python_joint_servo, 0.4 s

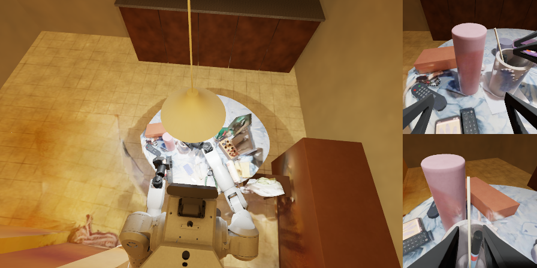R joints -18 -11 34 83 -7 -15 40, 607 127 189, 35 89 -30, 93 -37 1, 30. L joints -30 3 4 -125 4 26 0, 455 250 211, 94 0 -34, 0 -100 0, 89. Camera 59 -26 1480, 43 2 -90, 8 -100 2
right.servo_j([-0.310, -0.195, 0.585, 1.441, -0.124, -0.263, 0.690])
right.gripper.move(0.030)
left.servo_j([-0.521, 0.057, 0.063, -2.188, 0.074, 0.450, 0.008])
left.gripper.move(0.089)

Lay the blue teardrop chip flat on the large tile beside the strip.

right.servo_j([-0.329, -0.320, 0.604, 1.544, -0.098, -0.289, 0.805])
left.servo_j([-0.503, 0.025, 0.095, -2.177, 0.114, 0.451, -0.113])
